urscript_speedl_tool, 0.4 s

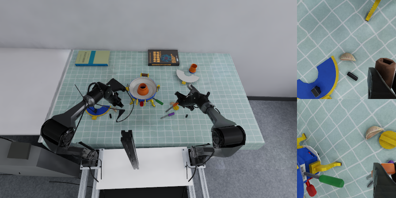R 204 843 495, -27 88 40, 72 46 -52, 16. L -175 810 474, 11 96 26, 76 9 -65, 19. Camera 968, 1 85 52, 100 -2 0

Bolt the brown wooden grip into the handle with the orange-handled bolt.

speedl(in_tool([-0.029, 0.004, 0.008, -0.02, -0.22, 0.46]), a=5) # right
rq_move(255) # right
speedl(in_tool([0.001, 0.002, 0.002, 0.00, 0.00, 0.00]), a=5) # left
rq_move(255) # left
